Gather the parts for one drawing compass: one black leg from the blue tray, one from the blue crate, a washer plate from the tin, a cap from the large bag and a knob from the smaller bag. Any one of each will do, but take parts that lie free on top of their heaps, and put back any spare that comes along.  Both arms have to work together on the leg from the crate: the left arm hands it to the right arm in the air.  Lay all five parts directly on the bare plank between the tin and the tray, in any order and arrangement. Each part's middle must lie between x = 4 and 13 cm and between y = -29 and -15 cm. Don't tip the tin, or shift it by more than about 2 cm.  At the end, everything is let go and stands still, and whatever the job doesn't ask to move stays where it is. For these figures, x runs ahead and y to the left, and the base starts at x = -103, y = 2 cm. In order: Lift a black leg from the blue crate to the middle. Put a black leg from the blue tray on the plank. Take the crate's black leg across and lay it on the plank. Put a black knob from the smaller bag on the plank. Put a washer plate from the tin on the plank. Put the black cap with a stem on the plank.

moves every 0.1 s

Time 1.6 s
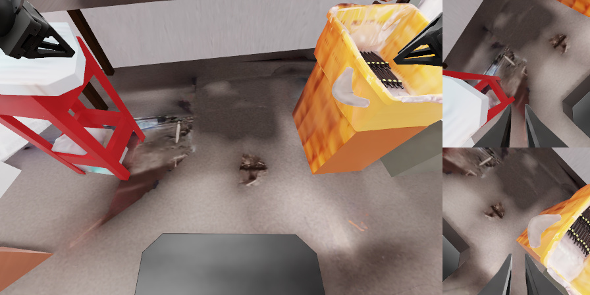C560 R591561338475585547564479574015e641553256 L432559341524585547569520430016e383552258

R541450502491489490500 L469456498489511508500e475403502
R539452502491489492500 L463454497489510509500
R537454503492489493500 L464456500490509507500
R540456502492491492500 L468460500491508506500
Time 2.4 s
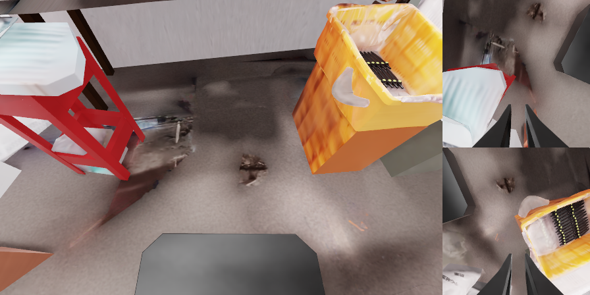C560 R611529337479595521532486594015e644494259 L416527336522595520540510409016e380493258

R503502501 L498505502
R502501501 L499504502
R502500501 L499504502
R502501501 L499504502
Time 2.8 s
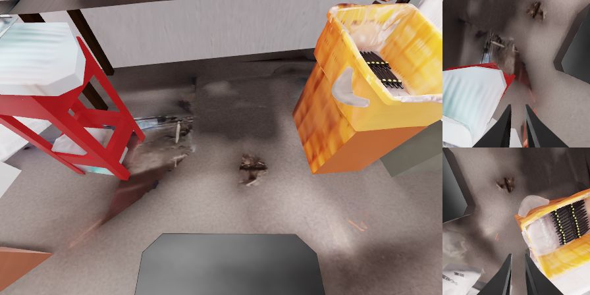C560 R611529337479596521532486594015e644494259 L415528337521596520540510409016e380493258

L500503501
L500503500
hold
hold
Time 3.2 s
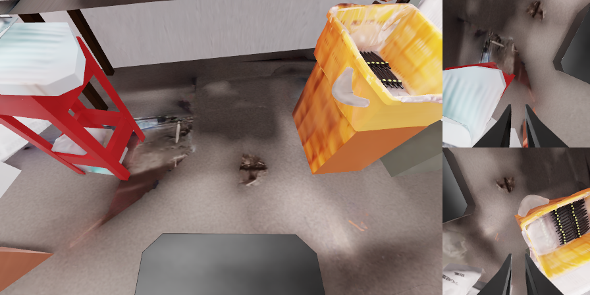C560 R612529338479596521532486594015e644494259 L415528337521596519540509409016e380493259

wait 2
B505500500
B510499500
B515499500
B519499500
B520498500
B521498501
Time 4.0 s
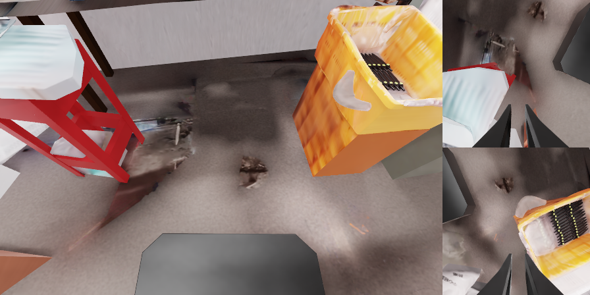C560 R612528336480596521534486593015e642493257 L415527338521596519539509408016e379491260

B521498501
B521497500
B521497500
B521497501
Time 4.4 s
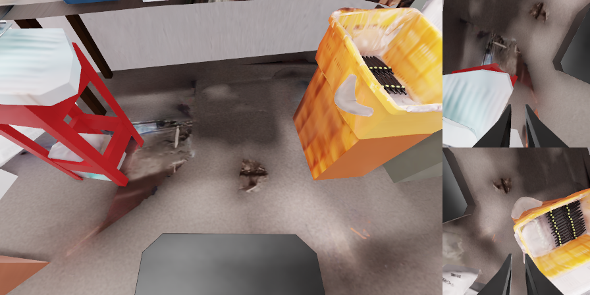C560 R607529334479596521533486594015e639495255 L411529334521596519540509409016e376493256

B521497501
B521498501
B521498501
B521498501
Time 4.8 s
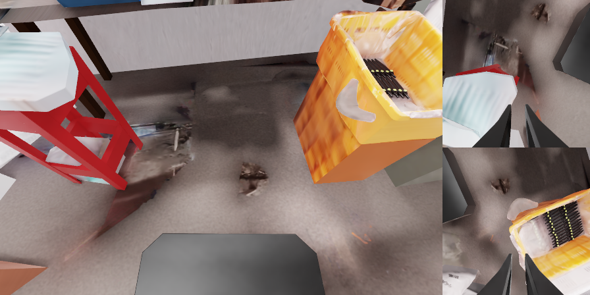C560 R607530335480596521533486593015e638495256 L411529336521596519540509409016e375494258

B521498501
B521497501
B521497500
B521497500
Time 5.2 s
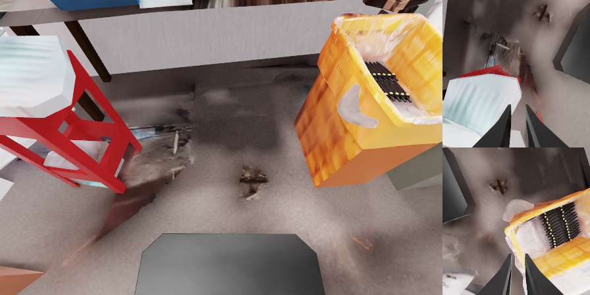C559 R609526335479596521533486593015e641491256 L413525335521596519540509409016e377490257

B521497501
B521498501
B521498501
B521498501
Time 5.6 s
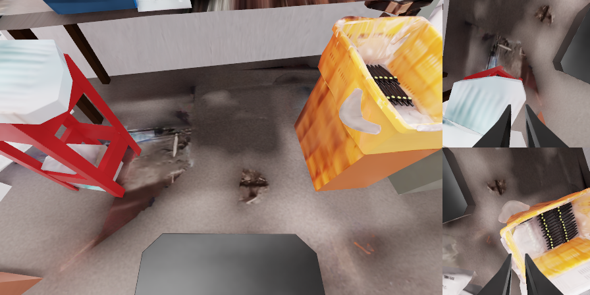C560 R606530337479596521532486594015e638495258 L410529336521596519540509409016e375493258

B521498500
B520497500
B520497501
B520497501
